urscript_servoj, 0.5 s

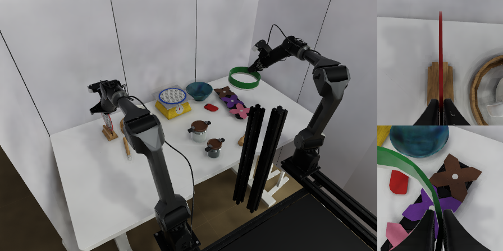R joints -20 85 -75 36 54 -57, 398 -335 232, 64 29 -71, 41 -91 0, 6. L joints 1 113 -104 4 50 -5, 533 325 161, 57 4 -82, 7 -100 0, 3. Camera -393 497 848, 64 -40 -66, -53 -85 0
servoj([-0.3437, 1.4830, -1.3093, 0.6288, 0.9388, -0.9896]) # right
rq_move(241) # right
servoj([0.0176, 1.9649, -1.8194, 0.0621, 0.8654, -0.0796]) # left
rq_move(248) # left

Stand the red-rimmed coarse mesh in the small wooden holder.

rq_move(255) # right
servoj([0.0249, 1.9623, -1.7506, 0.0604, 0.7899, -0.0764]) # left
rq_move(255) # left
